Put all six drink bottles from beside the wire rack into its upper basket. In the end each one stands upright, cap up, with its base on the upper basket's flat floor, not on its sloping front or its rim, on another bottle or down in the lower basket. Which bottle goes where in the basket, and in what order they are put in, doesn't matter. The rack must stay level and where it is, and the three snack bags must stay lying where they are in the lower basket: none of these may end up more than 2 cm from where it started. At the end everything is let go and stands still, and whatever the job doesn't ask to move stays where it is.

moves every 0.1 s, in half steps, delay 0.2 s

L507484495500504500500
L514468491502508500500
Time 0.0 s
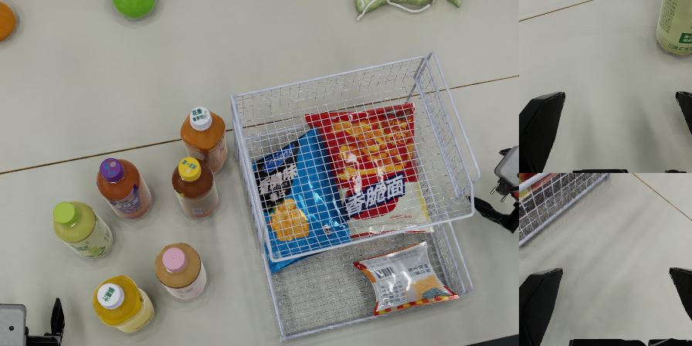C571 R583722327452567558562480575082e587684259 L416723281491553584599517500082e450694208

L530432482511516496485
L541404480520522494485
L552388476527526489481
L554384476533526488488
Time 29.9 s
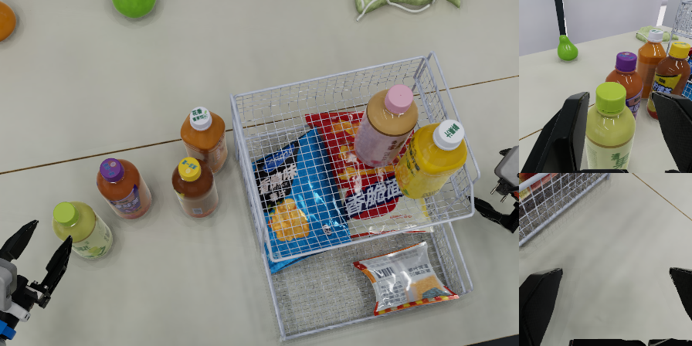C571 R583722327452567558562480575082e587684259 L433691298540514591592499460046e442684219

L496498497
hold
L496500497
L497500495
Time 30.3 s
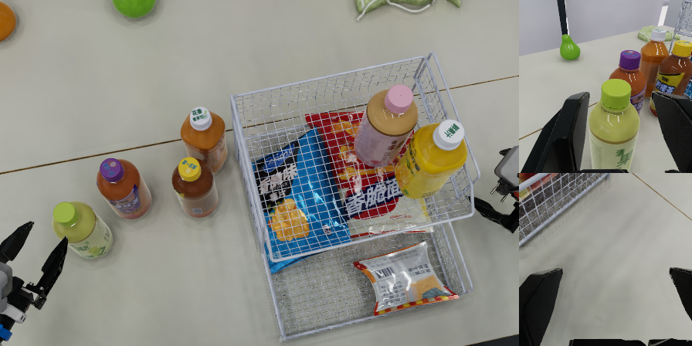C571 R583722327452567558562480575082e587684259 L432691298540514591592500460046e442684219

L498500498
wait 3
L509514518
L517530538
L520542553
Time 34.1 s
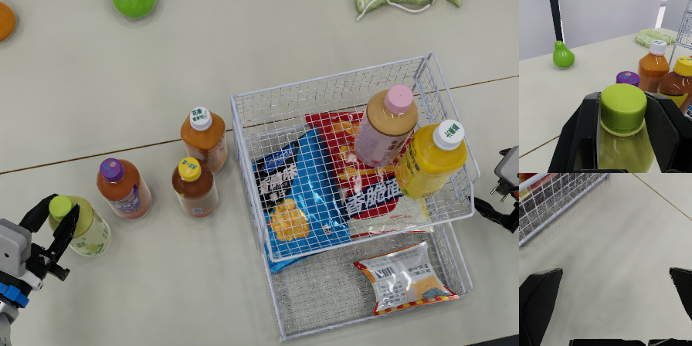C571 R583722327452567558562480575082e587684259 L439684306542515590591500458028e440682225

L566392485499514496490
L574394489497514495490
L582400501499512496490
L584408509496510497490
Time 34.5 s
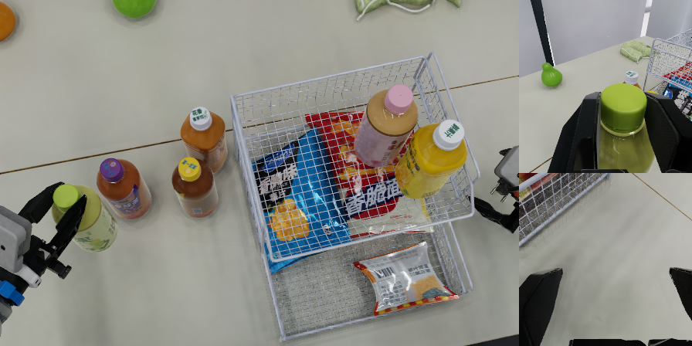C571 R583722327452567558562480575082e587684259 L449664304550514586587500450028e438673225

L589428524493506496490
L589444535488504498490
L588454549490500498490
L590468557486498497490
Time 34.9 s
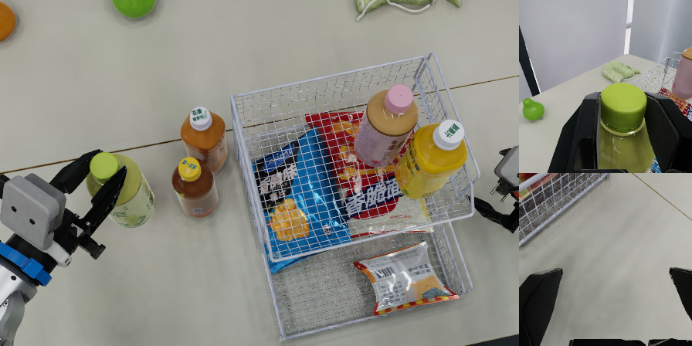C571 R583722327452567558562480575082e587684259 L466643306555510583583503444028e439664234

L574480558486492499490
L562488554487492501490
L555496550489492502490
L535494538494492501490
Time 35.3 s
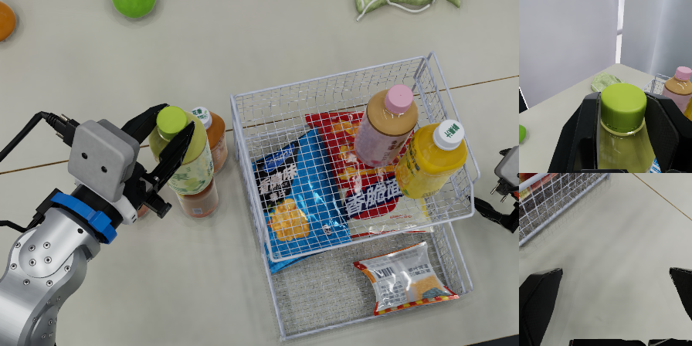C571 R583722327452567558562480575082e587684259 L482635314556513582582502443028e444657248

L540496535496494499490
L549494539496492501490
L569488543498494500490
L548492532
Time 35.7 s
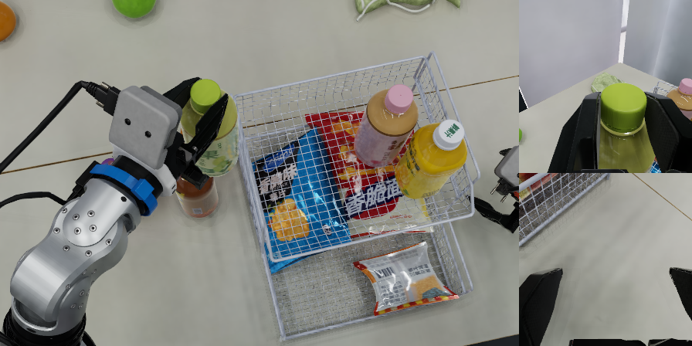C571 R583722327452567558562480575082e587684259 L491633320554515583584500445028e450654256

L542508535498492502490
L549518539498490502490
L568520545500490502490
L544510534504490503490
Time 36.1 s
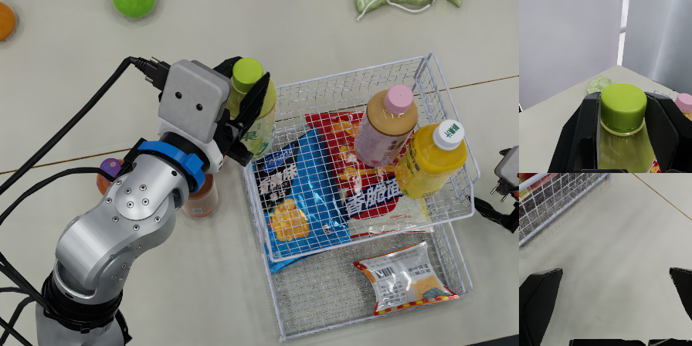C571 R583722327452567558562480575082e587684259 L501634324553516583584499446028e457653262

L532520535504488503490
L537534536504488503490
L553546542504490501490
L538536532504490503490
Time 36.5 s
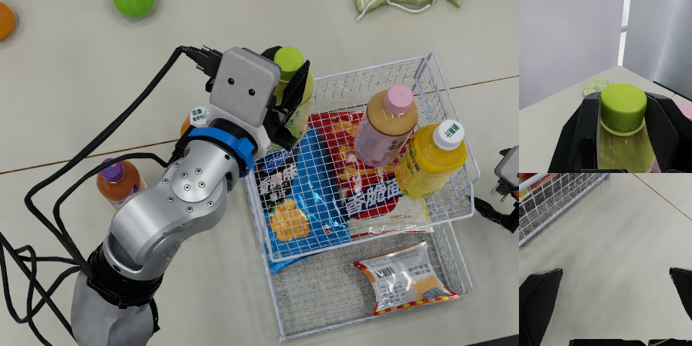C571 R583722327452567558562480575082e587684259 L510638330551516585586499449028e463655266

L524536532505488503490
L525544530503490505490
L529552528503492505490
L528544524505492505490
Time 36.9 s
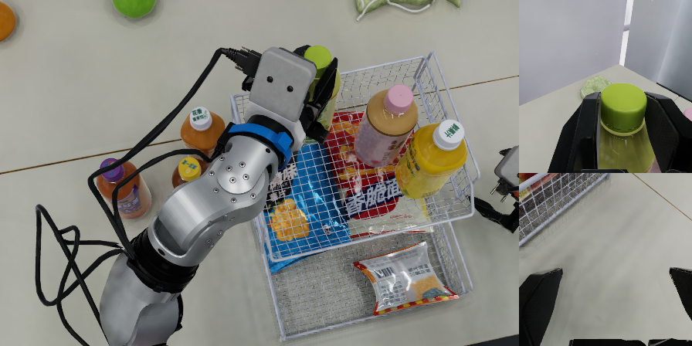C571 R583722327452567558562480575082e587684259 L516646334547516586588498452028e468660269

L515522517505492503490
L512518511505494503490
L511518508505496503490
L511522506505498505490
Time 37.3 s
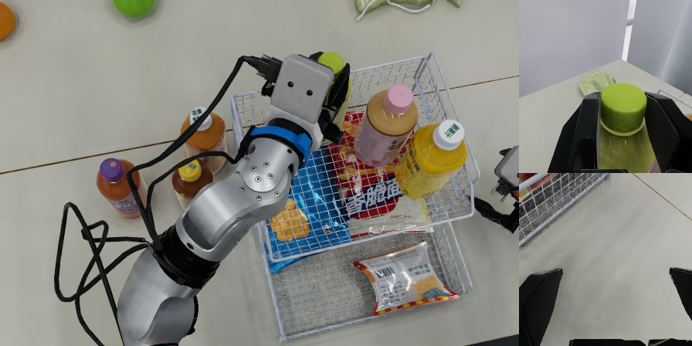C571 R583722327452567558562480575082e587684259 L519653337545516588589498455028e471665269

L511516504505498505490
L514510501507500504490
L514508501505500503490
L514508501507500504490
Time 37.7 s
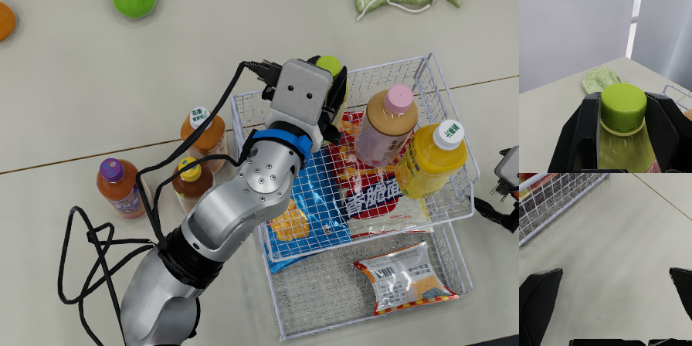C571 R583722327452567558562480575082e587684259 L519658338543517588590498456028e471667269

L514508501505500503490
L512506500505500503490
L512504500503500505520
L513504499503500507520
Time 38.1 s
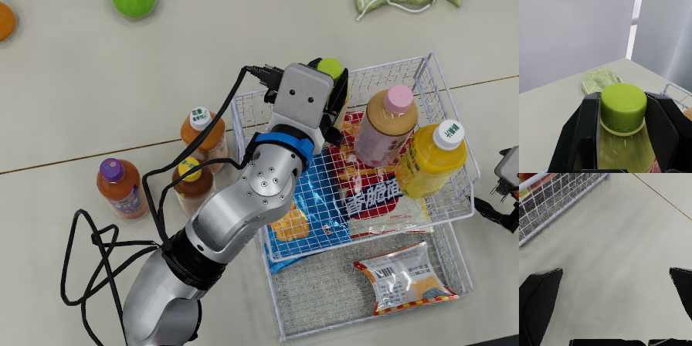C571 R583722327452567558562480575082e587684259 L520659339543515589590497457028e471669269

L511506498503500507516
L511508498500500508500
L511508498500502508500
L506510499501500506500
